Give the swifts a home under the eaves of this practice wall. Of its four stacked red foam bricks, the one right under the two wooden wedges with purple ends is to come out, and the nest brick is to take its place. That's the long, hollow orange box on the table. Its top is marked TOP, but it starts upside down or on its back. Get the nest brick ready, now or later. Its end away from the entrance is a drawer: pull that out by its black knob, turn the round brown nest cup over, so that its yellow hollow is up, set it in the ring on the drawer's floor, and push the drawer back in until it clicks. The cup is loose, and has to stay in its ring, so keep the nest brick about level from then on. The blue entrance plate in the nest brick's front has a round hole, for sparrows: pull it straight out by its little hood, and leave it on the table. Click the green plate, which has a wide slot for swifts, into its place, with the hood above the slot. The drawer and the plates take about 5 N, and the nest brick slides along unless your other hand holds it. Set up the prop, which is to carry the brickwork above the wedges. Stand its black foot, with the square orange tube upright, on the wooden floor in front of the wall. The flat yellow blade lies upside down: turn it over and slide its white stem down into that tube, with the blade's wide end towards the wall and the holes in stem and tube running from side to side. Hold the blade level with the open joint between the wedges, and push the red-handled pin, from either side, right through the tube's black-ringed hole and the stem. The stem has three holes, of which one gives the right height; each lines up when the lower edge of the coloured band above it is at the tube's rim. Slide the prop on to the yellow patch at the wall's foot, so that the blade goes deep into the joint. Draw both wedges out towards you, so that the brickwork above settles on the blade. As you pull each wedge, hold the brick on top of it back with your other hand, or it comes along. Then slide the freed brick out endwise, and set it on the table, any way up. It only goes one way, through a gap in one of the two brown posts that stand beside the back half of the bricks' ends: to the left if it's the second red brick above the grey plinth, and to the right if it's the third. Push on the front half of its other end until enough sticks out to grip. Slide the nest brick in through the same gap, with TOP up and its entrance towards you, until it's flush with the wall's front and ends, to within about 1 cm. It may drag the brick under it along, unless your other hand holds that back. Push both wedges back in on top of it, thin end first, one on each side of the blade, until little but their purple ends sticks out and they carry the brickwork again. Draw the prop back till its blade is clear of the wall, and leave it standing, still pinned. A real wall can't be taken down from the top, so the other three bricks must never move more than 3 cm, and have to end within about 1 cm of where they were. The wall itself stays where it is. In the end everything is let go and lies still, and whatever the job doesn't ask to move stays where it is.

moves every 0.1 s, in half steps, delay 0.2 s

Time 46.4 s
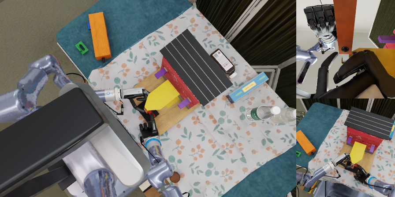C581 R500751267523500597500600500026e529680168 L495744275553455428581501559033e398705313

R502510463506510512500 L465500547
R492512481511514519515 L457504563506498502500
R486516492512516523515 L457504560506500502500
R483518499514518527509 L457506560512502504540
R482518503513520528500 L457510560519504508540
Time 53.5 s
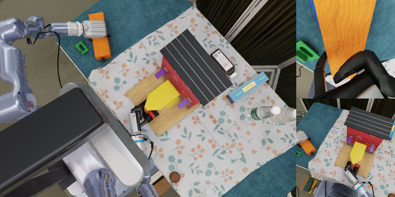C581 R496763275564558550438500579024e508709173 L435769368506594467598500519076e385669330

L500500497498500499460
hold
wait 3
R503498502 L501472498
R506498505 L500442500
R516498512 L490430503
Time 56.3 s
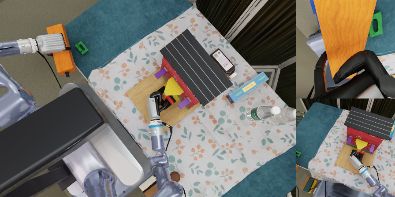C581 R519763293565558549439500580024e513705190 L389756343511594468595500531076e359654318

R505500507 L464510481
R498502503 L453520478501498498490
L461518482
L480526489
L490538497501498498490
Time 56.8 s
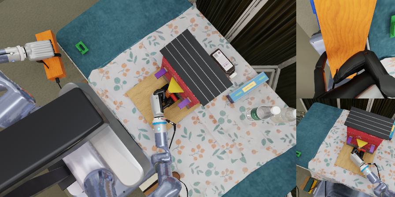C581 R521763295565557549440500580024e512705193 L377759337511594467594500534076e354661313

L491544498
L498538503
L518520512
L536506519
L548496526
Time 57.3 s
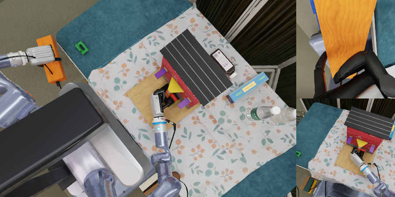C581 R521763295565557549440500580024e512705193 L377768336512594467594500534076e353668311

L547496525
L547496522
L545496523
L545496523
L545496523
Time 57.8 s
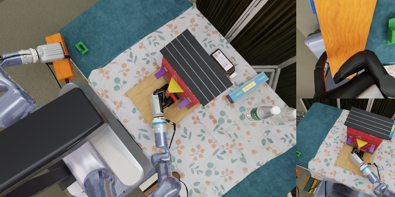C581 R521763295565557549440500580024e512705194 L389768340512594467594500534076e357666316

Re504494508 L545496523
Re504494508 L545496523
L547496522
R504500498 L548496523
R504500498 L547496525
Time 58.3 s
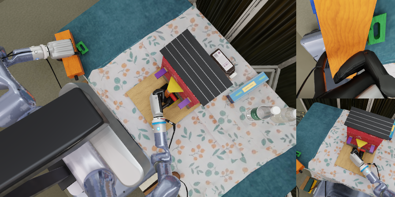C581 R521763295565557550439500579024e512704194 L400768344512594468594500534076e362663320

L545496523
L547496522
L547496522
L553492520
L546494513
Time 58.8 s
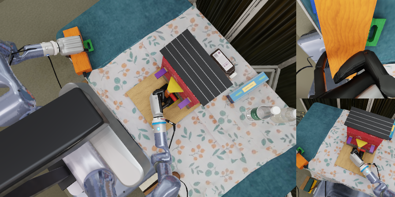C581 R521763295565557550439500579024e512704194 L411768350511594468594501535076e367662323

L539496508
L523496503
L519498502
L520498503
L525496504
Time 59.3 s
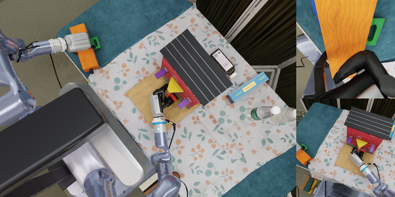C581 R521763295565557550439500579024e512704195 L417768352511594469594500535076e370662325

L523498503
L522498502
L522498502
L517498501
L513498500
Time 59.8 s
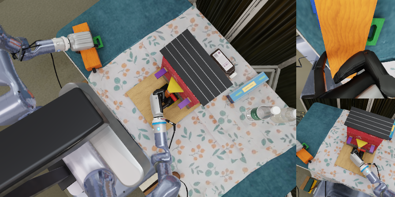C581 R521763295565557550439500580024e512704195 L421768353511594469594500535076e372661326

L508498499
L508498499
L508498499
L508498499
L507498498
L505498497
L504498498
